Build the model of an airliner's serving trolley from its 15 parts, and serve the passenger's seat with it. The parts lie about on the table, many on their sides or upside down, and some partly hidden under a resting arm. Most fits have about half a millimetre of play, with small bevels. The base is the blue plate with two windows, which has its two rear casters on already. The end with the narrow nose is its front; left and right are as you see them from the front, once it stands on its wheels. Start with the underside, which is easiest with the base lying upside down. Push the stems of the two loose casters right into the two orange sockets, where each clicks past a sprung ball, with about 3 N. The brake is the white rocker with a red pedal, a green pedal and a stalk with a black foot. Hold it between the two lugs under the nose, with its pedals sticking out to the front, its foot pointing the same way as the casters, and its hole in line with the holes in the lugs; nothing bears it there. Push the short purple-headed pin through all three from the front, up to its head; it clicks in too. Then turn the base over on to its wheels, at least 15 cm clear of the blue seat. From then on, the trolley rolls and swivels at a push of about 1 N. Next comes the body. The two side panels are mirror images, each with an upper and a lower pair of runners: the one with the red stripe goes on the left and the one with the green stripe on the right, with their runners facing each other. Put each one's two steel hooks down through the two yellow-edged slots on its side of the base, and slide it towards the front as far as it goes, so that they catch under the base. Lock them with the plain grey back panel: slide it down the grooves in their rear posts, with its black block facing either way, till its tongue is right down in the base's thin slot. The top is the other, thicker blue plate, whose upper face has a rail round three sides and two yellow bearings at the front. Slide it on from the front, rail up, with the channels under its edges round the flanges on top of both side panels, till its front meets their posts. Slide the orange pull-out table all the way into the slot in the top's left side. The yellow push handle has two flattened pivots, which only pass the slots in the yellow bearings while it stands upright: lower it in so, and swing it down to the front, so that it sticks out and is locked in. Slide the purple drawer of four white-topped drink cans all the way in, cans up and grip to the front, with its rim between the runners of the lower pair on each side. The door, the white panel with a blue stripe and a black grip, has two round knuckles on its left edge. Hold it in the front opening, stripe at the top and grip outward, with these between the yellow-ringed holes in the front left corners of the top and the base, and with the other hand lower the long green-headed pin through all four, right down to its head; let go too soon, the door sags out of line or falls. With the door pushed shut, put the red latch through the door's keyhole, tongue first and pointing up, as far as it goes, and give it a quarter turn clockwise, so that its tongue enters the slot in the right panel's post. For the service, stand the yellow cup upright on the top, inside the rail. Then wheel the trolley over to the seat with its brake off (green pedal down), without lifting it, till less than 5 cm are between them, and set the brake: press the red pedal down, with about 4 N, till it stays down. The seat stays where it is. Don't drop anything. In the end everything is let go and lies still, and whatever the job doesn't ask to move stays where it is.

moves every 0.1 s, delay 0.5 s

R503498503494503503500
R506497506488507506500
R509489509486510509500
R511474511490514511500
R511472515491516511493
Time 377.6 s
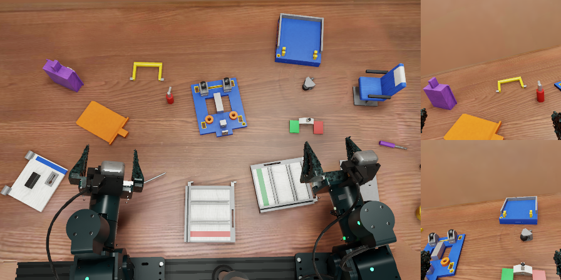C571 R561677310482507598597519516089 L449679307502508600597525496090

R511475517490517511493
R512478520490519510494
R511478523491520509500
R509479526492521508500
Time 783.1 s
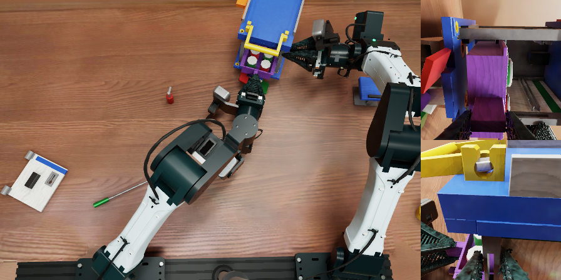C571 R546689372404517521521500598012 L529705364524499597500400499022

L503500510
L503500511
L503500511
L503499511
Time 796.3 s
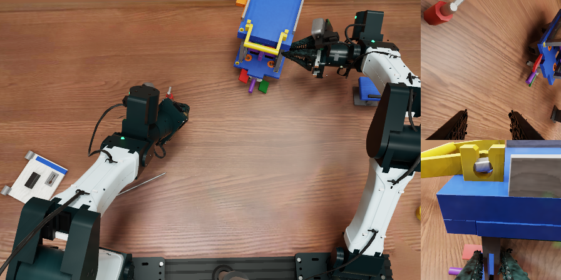C571 R545689372404518522522500598012 L483701337544568559560429537029

R483501483498496500490 L476492502503519507500
R480501481499496500490 L472496498500520508500
R481501482500496500490 L475499501501516507500
R479501480499496500490 L474501501501518508500
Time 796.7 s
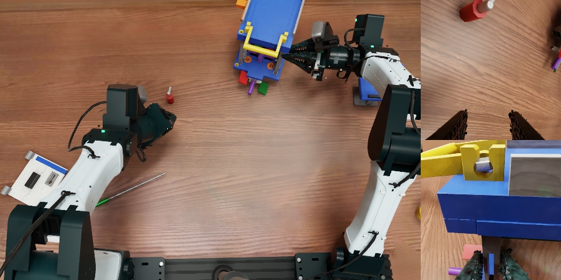C571 R545689371404517523523500597012 L474703331545576546571438533029

R478501479499496500490 L469503497498519509500
R481501481499497500490 L472503501499516507500
R480501481499497500490 L469503501500517508500
R479501480499497500490 L465504497497517509500
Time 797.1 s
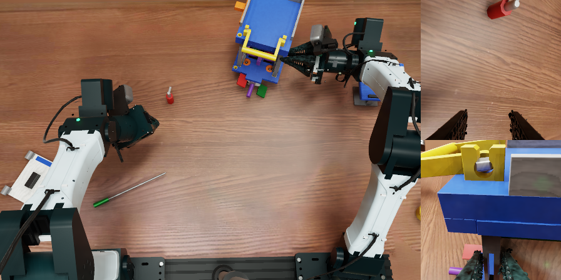C571 R544689368404517522523500597012 L464701328544582537580446525029

R481501481498497500490 L466504499498515509500
R481501481498496500490 L463505499499516509500
R481501480499496500490 L460504496497516510500
R482501480500497500490 L459505495497515509500
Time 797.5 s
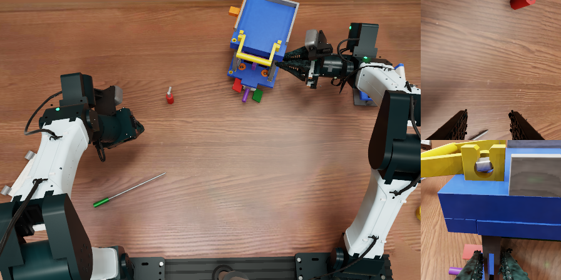C571 R541689365404517521522500598012 L456702324542587526587454515029

R481501480499497500490 L457505495497516510505
R481501480498497500490 L456505493496516509505
R480501478498495501490 L455505493495516509500
R478501476498494502490 L453506492495516509500
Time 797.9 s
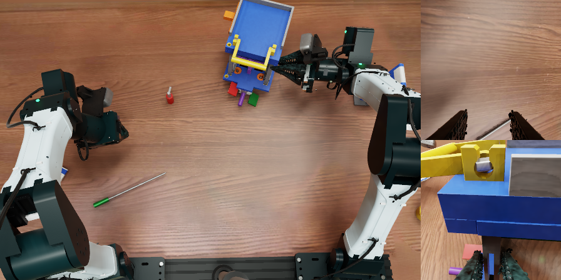C571 R538689362404517521521500598012 L446702321537591517592462505029

R476501474498493502490 L453506491494516509500
R475501473498492502490 L453506490494516509500
R474501472497492503490 L452506490494516509505
R473502470497491503490 L452505488494516509505
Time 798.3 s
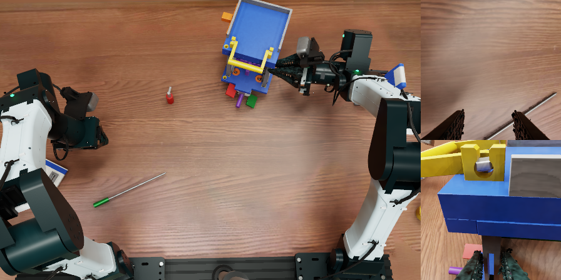C571 R536689361404519523523499597012 L433702317529595508596471495033

R473502470496490504490 L452505488493516509500
R472502469496490504490 L452506487492516509500
R472502469496489505490 L454506488492515508500
R472502469496488504490 L459506488493514507500
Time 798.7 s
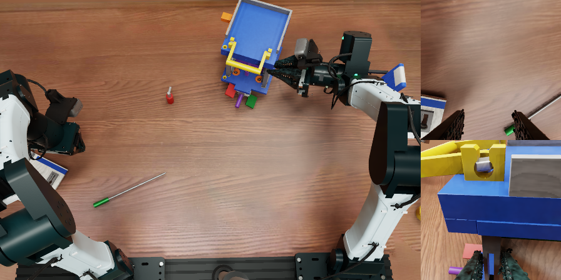C571 R536689360405520526525497597012 L420703313520598500597481484034

R472502469496488504490 L466506490493512505500
R472502469496488505490 L473509493494509503500
R472503468496487505490 L478513495495507502500
R473503469495487505490 L482515496496505501500
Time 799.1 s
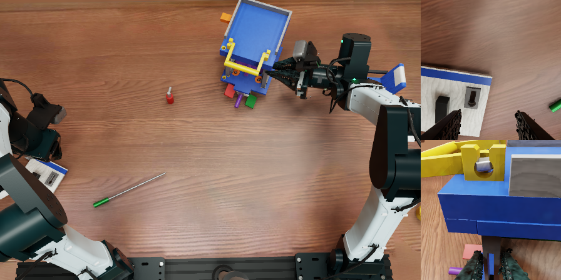C571 R535689359406520528528496596012 L406703309508599493595490471038

R473503469495487505490 L484514497497504500500
R473503469496487505490 L487515496497503499500
R473503469496487505490 L488516496497503499500
R476503471496488505490 L489517496497503499500
